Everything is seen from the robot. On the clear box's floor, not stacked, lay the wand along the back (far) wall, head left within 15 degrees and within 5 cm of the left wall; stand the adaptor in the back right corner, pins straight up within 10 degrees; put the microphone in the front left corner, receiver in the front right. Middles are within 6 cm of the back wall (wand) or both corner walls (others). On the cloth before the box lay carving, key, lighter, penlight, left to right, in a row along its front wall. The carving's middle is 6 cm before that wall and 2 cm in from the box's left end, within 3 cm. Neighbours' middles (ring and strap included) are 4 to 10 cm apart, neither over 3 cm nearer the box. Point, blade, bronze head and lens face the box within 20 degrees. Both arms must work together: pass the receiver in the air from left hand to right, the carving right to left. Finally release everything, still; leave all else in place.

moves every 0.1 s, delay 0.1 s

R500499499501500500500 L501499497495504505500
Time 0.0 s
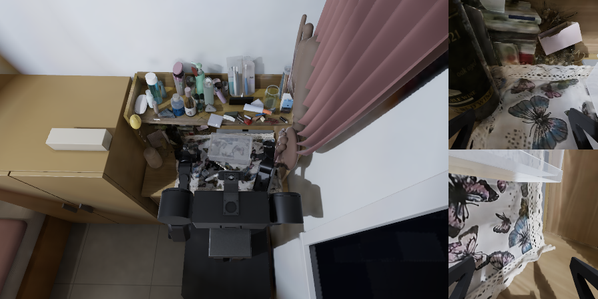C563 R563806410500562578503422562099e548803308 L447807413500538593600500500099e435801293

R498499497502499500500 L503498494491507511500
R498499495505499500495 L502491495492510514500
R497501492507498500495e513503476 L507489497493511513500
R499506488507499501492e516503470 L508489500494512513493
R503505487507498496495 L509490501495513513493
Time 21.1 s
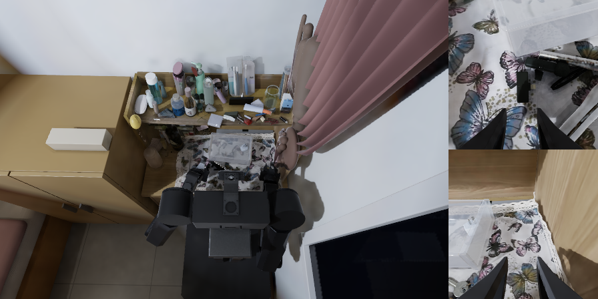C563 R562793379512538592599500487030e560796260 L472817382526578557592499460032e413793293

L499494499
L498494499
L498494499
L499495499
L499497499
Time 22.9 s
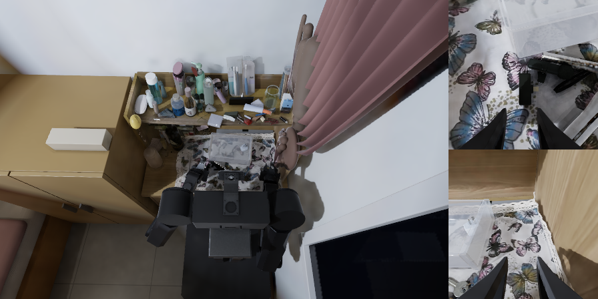C563 R562793379512538592599500487030e560796260 L472819383526576559592499461032e413794292

L504513504
L505513505
L504512506
L504512506
L504510507
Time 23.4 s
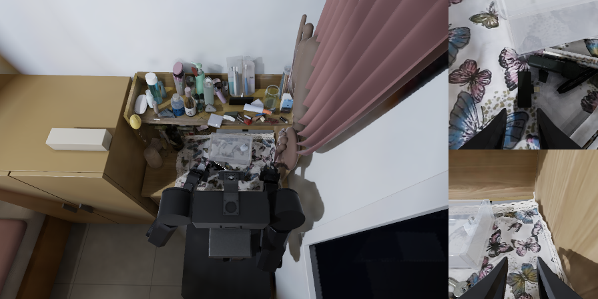C563 R562793379512538592599500487030e560796260 L472823383525577559592499462032e414794292

L504509506
L503508506
L503508505
L503508505
L504508504
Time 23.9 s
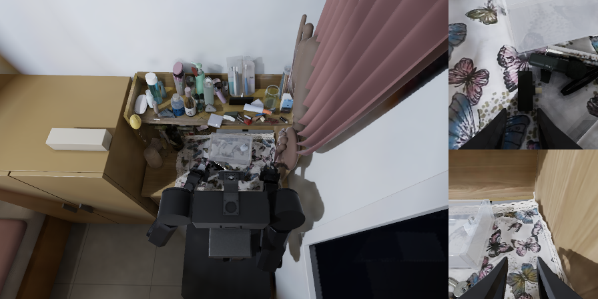C563 R562793379512538592599500487030e560796260 L472825384526577559592499462032e415794292

L503509504
L503511503
L503513503
L500500500500500500500
hold
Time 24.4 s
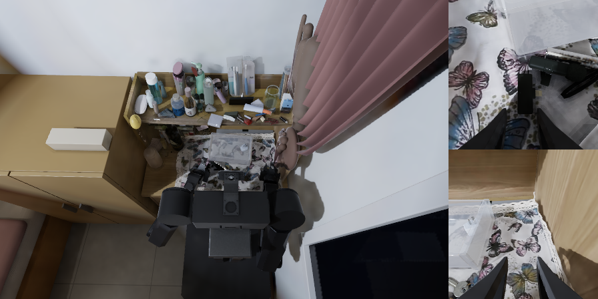C563 R562793379512538592599500487030e560796260 L473825385526576560592499462032e415794292

hold
L502500501
L502498501
L501497502
L503496504
L506496506
L507497506
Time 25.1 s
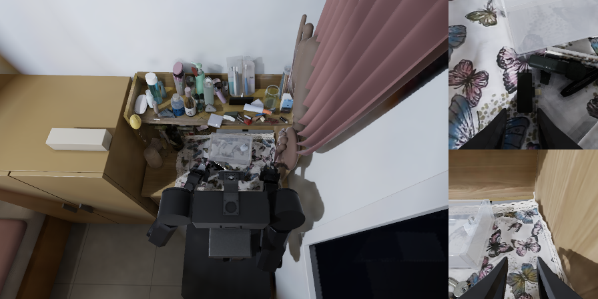C563 R562793379512538592599500487030e560796260 L473825384525577559592499462032e415794292

L507498506
L505499505
L502501505
L502501505
L502501504
L502501504
L502501504501500500475
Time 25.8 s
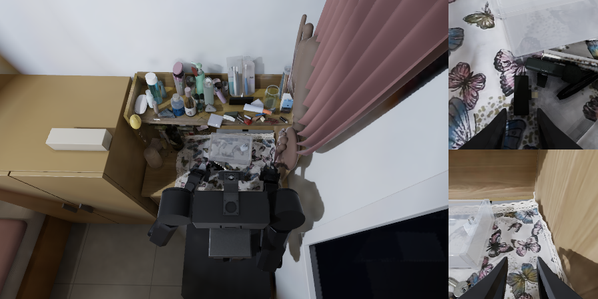C563 R562793379512538592599500487030e560796260 L474824385526576559592498462032e416795293

L502501504501500500475
L502502503500500500487
L502502503500500500492
L501502503500500501492
L500502501500500501492
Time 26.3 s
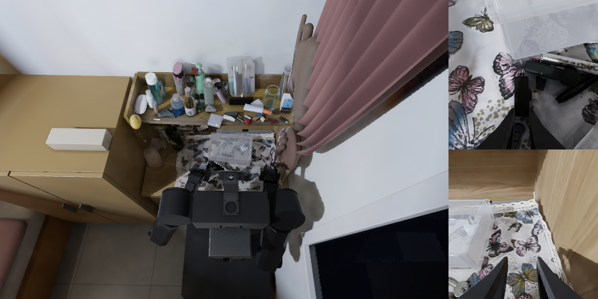C563 R562793379512538592599500487030e560796260 L474824386526575560592499461015e416795293

hold
L500502499
L499502499
L500502499
hold
L500497499
L500493499
L500483500
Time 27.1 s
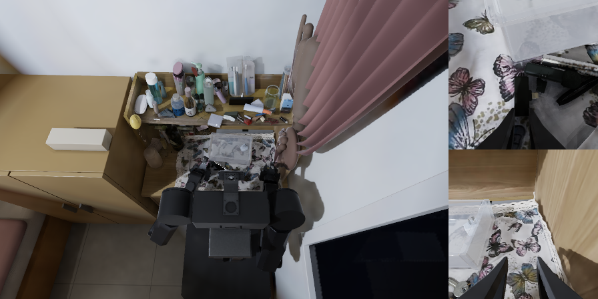C563 R562793379512538592599500487030e561796260 L474824386526576560592499462015e416795294

Re516499501 L500474500
R497499501500498503500e521500503 L505467502505504492490
R486499502499492505500 L509462503510507484490
R482497504499495505500 L510464501511506488490
R477493508501497503500 L515468495509506492490
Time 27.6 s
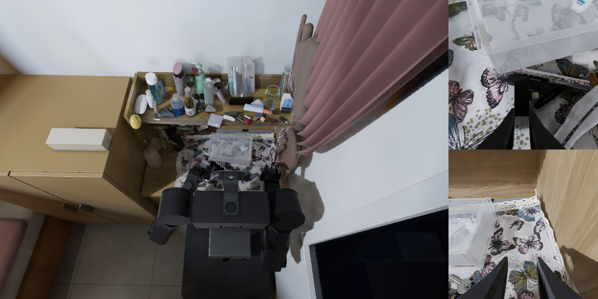C563 R562794379508541591599504489030e564796262 L479814386540569561589488455015e415795294

R477491509502498502500 L522472492508507492490
R472492509501498503500e495507516 L528474492506506492490
R470491510501497502500e496507518 L534476492505506494490
R464489513502495501500 L540472494507506493490
R478493508 L525476497506504495490
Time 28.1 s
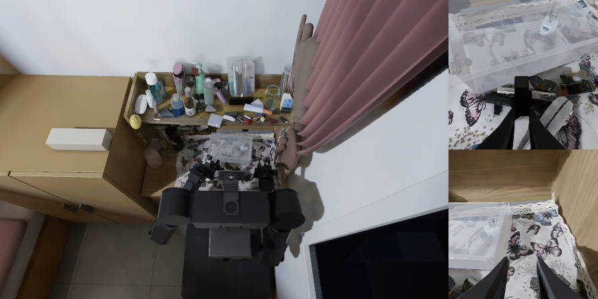C563 R551790384505539592600504494030e563799268 L492807383552560562583484446015e417796296

R474492507500494505500 L520476510505504491490
R471489509499490506500e513506523 L522474521505504487490
R471483511502490507500e516506528 L520479524504502488490
R472484509501489508500 L520487521503502486490
R472489506497490512500 L519492517502503484490
